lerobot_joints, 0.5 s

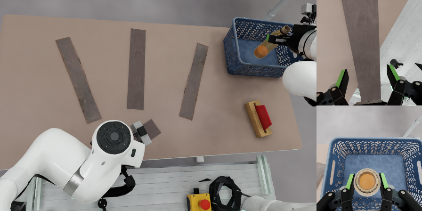R joints 2 -6 -2 -135 1 170 2, 641 -415 199, 64 0 -77, 0 -100 0, 52. L joints -34 -35 -9 -166 -5 131 23, 236 201 49, 0 0 -100, -84 -54 0, 80. Camera 146 208 857, 31 -21 -93, -5 -98 20
{"right_j1.pos": 2.0, "right_j2.pos": -5.7, "right_j3.pos": -2.4, "right_j4.pos": -135.1, "right_j5.pos": 1.1, "right_j6.pos": 169.6, "right_j7.pos": 1.5, "right_grip.pos": 59, "left_j1.pos": -34.1, "left_j2.pos": -34.5, "left_j3.pos": -8.9, "left_j4.pos": -166.1, "left_j5.pos": -4.6, "left_j6.pos": 131.4, "left_j7.pos": 22.6, "left_grip.pos": 91}

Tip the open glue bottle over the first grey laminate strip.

{"right_j1.pos": 3.1, "right_j2.pos": 2.4, "right_j3.pos": -2.2, "right_j4.pos": -139.1, "right_j5.pos": 8.3, "right_j6.pos": 182.6, "right_j7.pos": -4.5, "right_grip.pos": 14, "left_j1.pos": -34.2, "left_j2.pos": -34.5, "left_j3.pos": -8.9, "left_j4.pos": -166.1, "left_j5.pos": -4.6, "left_j6.pos": 131.4, "left_j7.pos": 22.6, "left_grip.pos": 92}
